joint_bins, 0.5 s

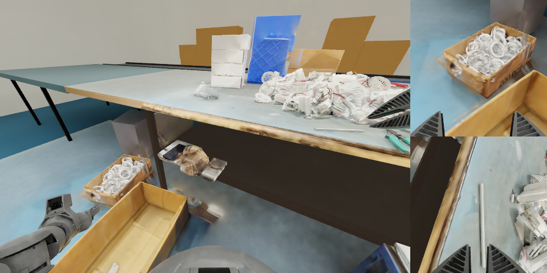R joints -155 -51 140 -138 36 -21 61, 378 -401 841, 70 5 -71, 71 -9 69, 18. L joints 87 16 -33 -143 -57 56 37, 405 497 438, 69 37 -62, 47 -88 0, 74. Base. Camera 37 25 991, 87 0 -50, 0 -100 0

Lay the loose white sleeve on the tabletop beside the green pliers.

149 161 136 127 148 150 148 38 128 128 128 128 128 128 128 159 128 128 128
